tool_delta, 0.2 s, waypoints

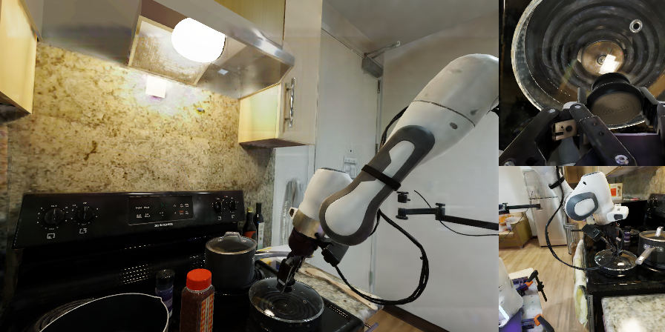R 116 314 600, -28 94 19, -56 0 -83, 53. Camera 447, 0 -2 100, 100 -5 0

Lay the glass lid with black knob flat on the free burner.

R506501507500500500460
